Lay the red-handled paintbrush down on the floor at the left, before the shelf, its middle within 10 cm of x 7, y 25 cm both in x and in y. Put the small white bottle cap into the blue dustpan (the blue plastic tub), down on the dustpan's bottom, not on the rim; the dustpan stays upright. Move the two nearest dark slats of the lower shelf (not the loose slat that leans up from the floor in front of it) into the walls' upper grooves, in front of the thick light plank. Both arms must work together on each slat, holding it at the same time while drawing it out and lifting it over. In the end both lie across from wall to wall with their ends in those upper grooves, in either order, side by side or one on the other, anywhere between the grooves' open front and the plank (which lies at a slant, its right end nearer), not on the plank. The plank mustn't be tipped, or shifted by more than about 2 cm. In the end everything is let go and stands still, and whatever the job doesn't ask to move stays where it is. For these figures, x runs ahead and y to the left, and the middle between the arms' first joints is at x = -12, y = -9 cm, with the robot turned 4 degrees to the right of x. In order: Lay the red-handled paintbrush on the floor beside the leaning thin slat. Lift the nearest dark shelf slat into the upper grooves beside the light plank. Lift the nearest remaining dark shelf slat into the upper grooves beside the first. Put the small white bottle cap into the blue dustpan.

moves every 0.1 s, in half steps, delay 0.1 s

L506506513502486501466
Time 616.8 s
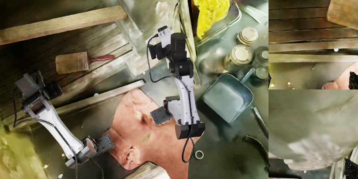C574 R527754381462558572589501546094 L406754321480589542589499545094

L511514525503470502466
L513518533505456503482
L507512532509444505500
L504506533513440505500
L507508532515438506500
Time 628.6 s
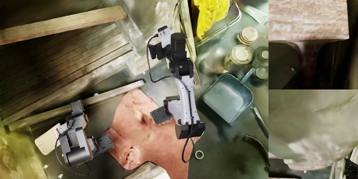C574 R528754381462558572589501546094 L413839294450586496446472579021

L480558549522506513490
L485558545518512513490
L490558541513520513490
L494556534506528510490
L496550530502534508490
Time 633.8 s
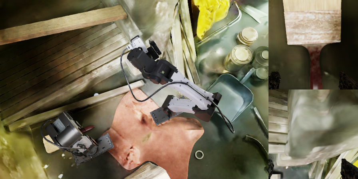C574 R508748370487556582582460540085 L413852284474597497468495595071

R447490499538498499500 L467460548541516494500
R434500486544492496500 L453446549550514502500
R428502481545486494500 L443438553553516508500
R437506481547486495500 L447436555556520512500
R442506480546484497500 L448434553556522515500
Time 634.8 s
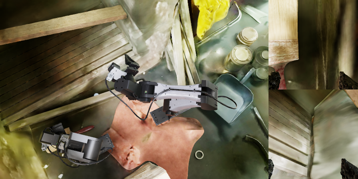C574 R484765360467526591561432542085 L396836287462585536469451582071

R471500474533482503500 L433390551561526543500
R471504471530480501500 L434380549560528547500
R469510470529480498500 L431374545560528552500
R464526467527478490500 L435370543558528551500
R460540465525476485500 L438366542557528552500
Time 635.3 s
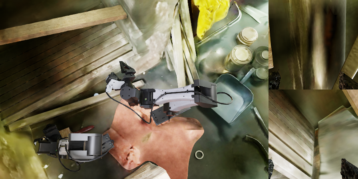C574 R479772355455513588550422538085 L389826288452567557477428565071

R456546465524474479500 L447366543558528548500
R454546464522474478500 L454368543556528542500
R453548465522474474500 L464372546555528537500
R452550467522474471500 L471376550553528531500
R453546473524476468500 L485384561552530522500
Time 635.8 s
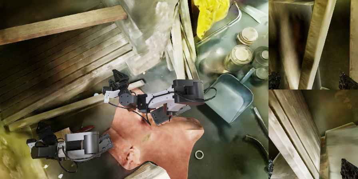C574 R472786350446513583527409531085 L382813292446542573491411545071

R453542477523476465500 L499394573551534512500
R447536483525478466500 L510404585546538504500
R442534489526478464500 L517414589542540499500
R434524505522482471500 L506424573537532501500
R428512520519484479500 L493432556531524502500
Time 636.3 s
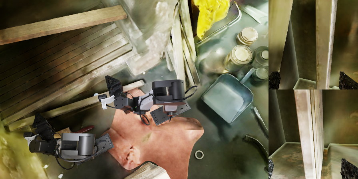C574 R465799347441519578495402520085 L383804303455527585489404524071

R435498543511492493500 L478446552524518507500
R446496549507494500500 L474454556517518515500
R458492543502496504500 L474462552512516519500
R465490535500498507500 L476466544509516519500
R471490529500500507500 L481466540508516518500
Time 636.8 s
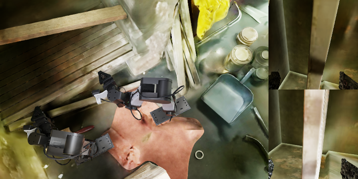C574 R457803356442520579486402515085 L382804312462523589482403517071

R475492527500500507500 L487466539509518517500
R479492525501502505500 L490470536507518516500
R481492521501502505500 L492472530508516514500
R482490519501500505500 L492472530508516514500
R483492513501500505500 L492470525510516515500
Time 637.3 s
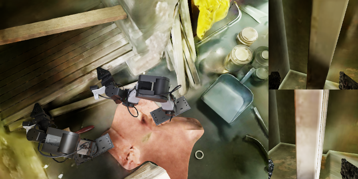C574 R455803361444520581487402516085 L381805316465524590481403518071

R486496508 L492474521509514517500
R485498503501498505500 L492476518510514518500
R486498501501498505500 L492478518510514518500
R486494501501498505500 L494474518510514518500
R486490501502498508500 L494466518509514519500
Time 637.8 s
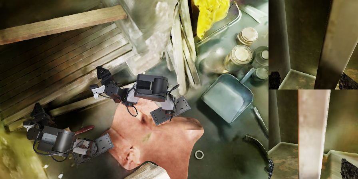C574 R455804363445521581486402516085 L380807317465524591480404518071

R486488501502498508500 L495468516509514517500
R486490501502498508500 L497468517509514517500
R487490502501498505500 L497468517509514517500
R488492500 L497468517509514517500
R493492500 L498470515507514516500
